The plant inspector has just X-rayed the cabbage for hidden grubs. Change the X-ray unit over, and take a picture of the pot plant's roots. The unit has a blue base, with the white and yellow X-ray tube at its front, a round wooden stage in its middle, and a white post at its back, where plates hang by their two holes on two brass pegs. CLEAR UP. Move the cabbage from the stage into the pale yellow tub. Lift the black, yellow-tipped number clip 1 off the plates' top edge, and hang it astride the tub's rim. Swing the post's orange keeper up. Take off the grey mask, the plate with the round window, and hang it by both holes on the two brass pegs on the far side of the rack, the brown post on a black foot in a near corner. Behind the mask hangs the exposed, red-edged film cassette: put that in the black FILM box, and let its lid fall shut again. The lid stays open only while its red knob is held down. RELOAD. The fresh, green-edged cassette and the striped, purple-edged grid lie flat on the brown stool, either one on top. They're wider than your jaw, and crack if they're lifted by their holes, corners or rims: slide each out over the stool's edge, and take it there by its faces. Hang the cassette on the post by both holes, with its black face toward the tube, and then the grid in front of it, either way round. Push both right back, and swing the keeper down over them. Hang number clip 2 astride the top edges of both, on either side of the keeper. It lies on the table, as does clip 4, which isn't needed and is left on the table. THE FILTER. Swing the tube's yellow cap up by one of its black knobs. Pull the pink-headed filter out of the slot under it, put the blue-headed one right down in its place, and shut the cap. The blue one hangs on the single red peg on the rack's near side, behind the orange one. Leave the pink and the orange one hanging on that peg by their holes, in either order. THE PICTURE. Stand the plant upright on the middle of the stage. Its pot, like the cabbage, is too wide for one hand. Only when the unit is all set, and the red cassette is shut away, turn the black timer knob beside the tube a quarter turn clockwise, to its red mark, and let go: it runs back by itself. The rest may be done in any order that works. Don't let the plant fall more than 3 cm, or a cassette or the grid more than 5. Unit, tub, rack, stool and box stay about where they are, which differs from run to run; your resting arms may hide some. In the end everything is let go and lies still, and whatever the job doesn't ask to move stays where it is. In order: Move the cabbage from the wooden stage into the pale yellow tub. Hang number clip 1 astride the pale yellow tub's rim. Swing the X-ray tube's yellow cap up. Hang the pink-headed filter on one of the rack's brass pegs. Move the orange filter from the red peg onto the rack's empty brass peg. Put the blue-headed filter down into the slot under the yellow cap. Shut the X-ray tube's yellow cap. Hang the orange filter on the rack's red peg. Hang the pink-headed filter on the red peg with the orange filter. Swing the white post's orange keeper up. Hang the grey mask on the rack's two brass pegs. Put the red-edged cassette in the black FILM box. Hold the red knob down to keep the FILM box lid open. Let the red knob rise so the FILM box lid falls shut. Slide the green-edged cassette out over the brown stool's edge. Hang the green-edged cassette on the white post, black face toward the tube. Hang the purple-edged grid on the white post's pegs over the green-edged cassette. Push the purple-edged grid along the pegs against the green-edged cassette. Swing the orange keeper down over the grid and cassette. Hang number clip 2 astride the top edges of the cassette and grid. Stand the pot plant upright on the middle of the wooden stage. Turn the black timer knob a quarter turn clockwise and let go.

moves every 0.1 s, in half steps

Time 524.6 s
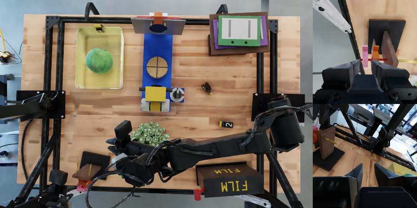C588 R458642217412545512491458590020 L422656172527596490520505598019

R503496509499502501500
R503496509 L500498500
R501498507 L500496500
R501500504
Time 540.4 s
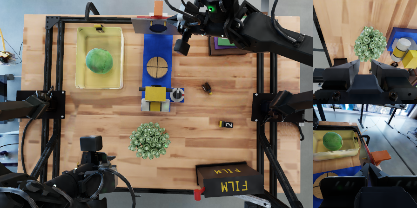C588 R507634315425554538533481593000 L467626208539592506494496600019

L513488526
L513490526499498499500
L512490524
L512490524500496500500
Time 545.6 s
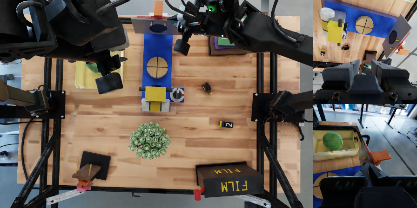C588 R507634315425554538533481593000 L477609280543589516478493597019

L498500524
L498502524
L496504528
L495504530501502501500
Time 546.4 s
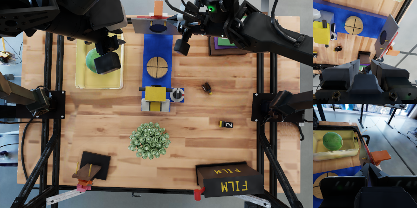C588 R507634315425554538533481593000 L476611292542589517479491597019

L498504524
L499508523501502501500
L498510524
L498512527501502504500
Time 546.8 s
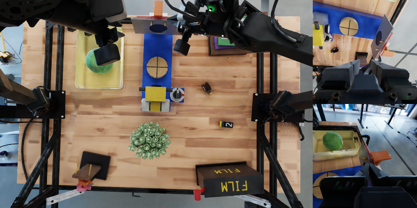C588 R507634315425554538533481593000 L475612297541590517479490597019

L496514528
L498512527500504503500
L498514527
L498512530501502501500
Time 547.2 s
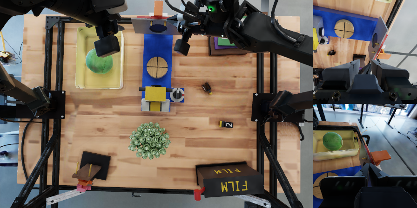C588 R507634315425554538533481593000 L474615302540590517481490598019

L498510524
L498514521500502503500
L499516520498504504500
L499518523498504504500
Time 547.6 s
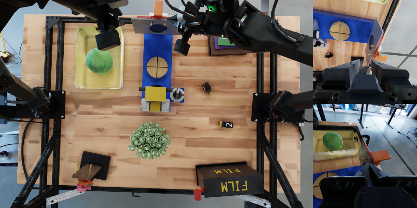C588 R507634315425554538533481593000 L474618307538591516483490598019

L499520525500504503500
L498520524500504503500
L499520523
L499520523498504504500
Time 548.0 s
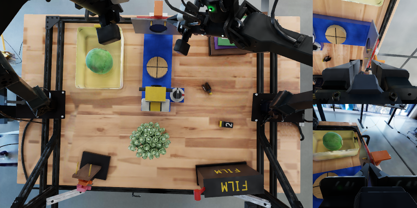C588 R507634315425554538533481593000 L474621311537592514485490598019

L499516520
L500518517500504503500
L500522514498504504500
L501528516498504504500
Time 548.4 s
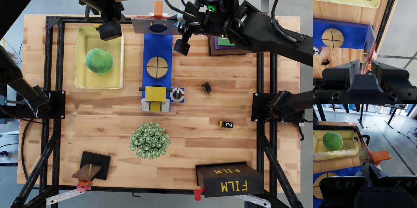C588 R507634315425554538533481593000 L473626315535593513488491599019

L502528517498504504500
L501524518498504504500
L500524517498504504500
L501526516498504504500
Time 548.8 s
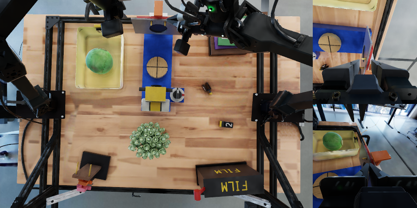C588 R507634315425554538533481593000 L473631318532594511491492599019

L501522513
L503522511497504503500
L501526510497506503500
L503528511498506504500
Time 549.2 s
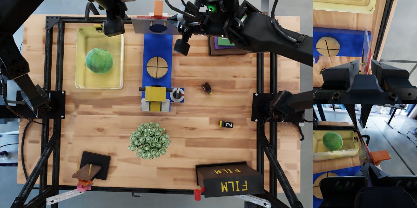C588 R507634315425554538533481593000 L473635320531595508494493600019

L501530510497504506500
L501530510496504504500
L501526510497504503500
L501522507498504504500
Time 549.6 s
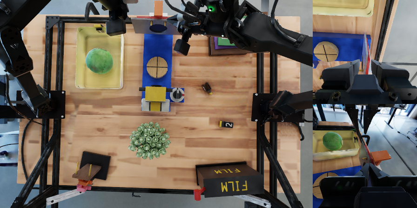C588 R507634315425554538533481593000 L473641322528596505497495600019

L503520506
L503520506499504501500
L501518504497504503500
L500518503
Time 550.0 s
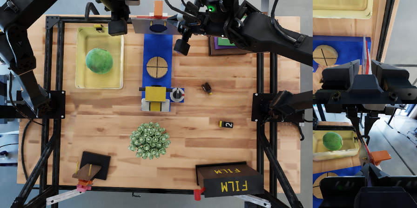C588 R507634315425554538533481593000 L474645323526596503499497600019

L501514501499502501500
L501516501497502503500
L501514501
L501512501499502501500
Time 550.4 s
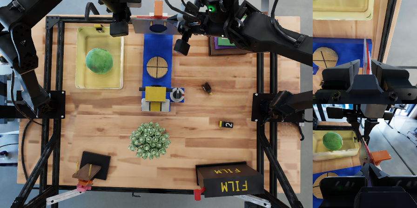C588 R507634315425554538533481593000 L474648323525597502500498600019

L501512501499504501500
L500510503
L501510501
L500508500499500501500
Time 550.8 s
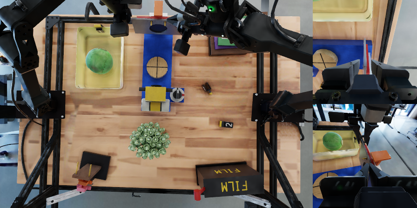C588 R507634315425554538533481593000 L474650324525597501502498600019

L500508500
L501506501
L500508500499502501500
L501508501
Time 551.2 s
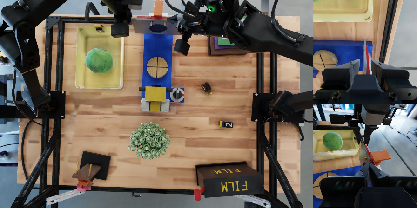C588 R507634315425554538533481593000 L474651324524597500503499600019

L501506501
L500508500500502503500
L500508500
L500510500
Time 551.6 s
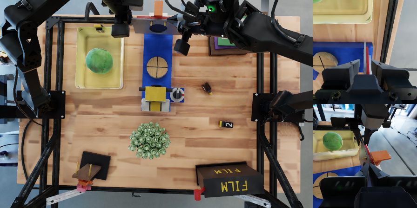C588 R507634315425554538533481593000 L474652324523597500503500600019

L501506501
L501506501499502501500
hold
hold
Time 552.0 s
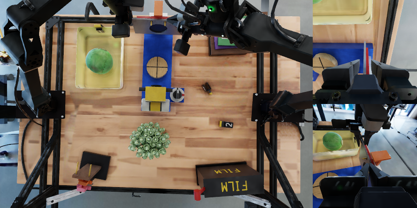C588 R507634315425554538533481593000 L474653324522598499504500600019

hold
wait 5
L501508499
L504516499
L503518500
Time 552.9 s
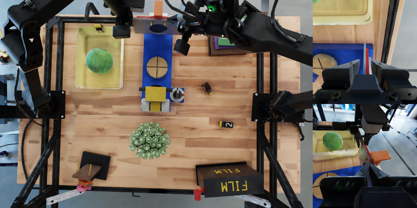C588 R507634315425554538533481593000 L474655324522598499505500600019

L504516499
L503514500
L501510499
L500508500
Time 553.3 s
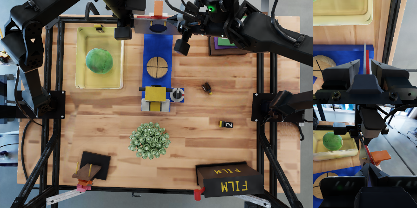C588 R507634315425554538533481593000 L475658324522598499505500600019

L501510499
L501510501
L503508500
L501506501
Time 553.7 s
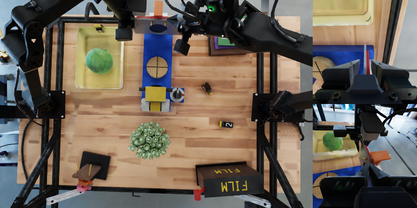C588 R507634315425554538533481593000 L475659324522597499505500600019

L501508501
L501508499
L500508500
L503506500
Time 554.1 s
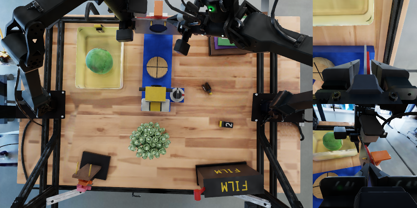C588 R507634315425554538533481593000 L476661324522597499505500600019

L501508501
L500510500
L500510500
L501510499
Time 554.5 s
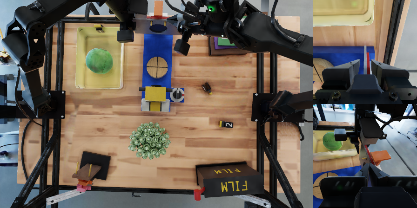C588 R507634315425554538533481593000 L476662324522597499505500600019

L501508501
L501504501
L500502500500500500482
L500500500501500499482
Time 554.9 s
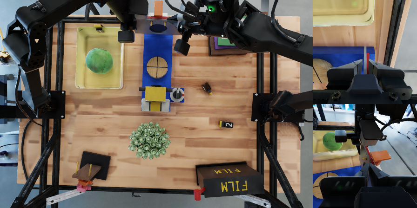C588 R507634315425554538533481593000 L476663324522597499505500600007

L499500501500498500492
hold
hold
hold
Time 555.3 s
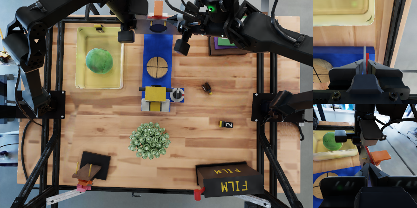C588 R507634315425554538533481593000 L476663323522597499505500600005

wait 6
L500498489
L498500474
L498500477
L501500477
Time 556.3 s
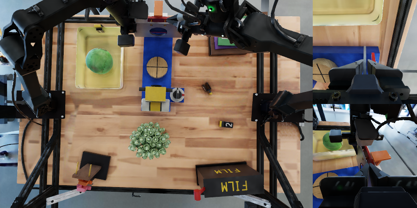C588 R507634315425554538533481593000 L476663320522597499504500600005

L499500476
L498502469
L498502469
L489494477501506501496
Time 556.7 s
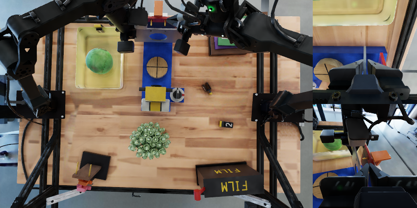C588 R507634315425554538533481593000 L476663314522597499504500600005

L480486488503510500496
L475484494504510502496
L480488494503508503496
L480490497501510504496
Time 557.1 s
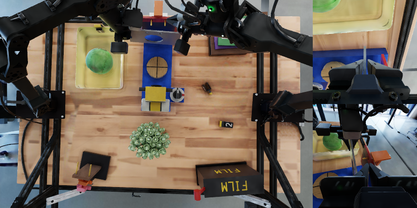C588 R507634315425554538533481593000 L472660313521598500510498599005

L477486499503512503496
L474482502506514503496
L475482499504514504496
L475484499503514503496
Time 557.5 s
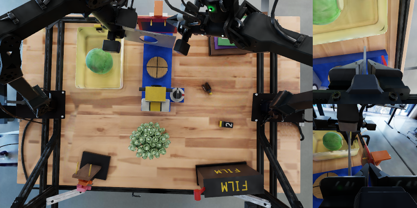C588 R507634315425554538533481593000 L467656313519598500519496598005

L480488499503510503496
L480488497503512503496
L478486494504516504496
L475484494504518504496
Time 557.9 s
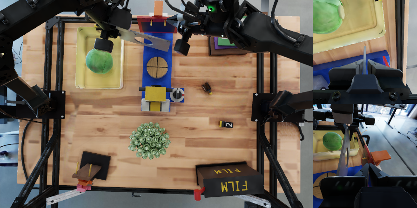C588 R507634315425554538533481593000 L463653313517598500528495596005

L473484495504518504496
L482490495503514503496
L483490491503516503496
L479488487501520504496
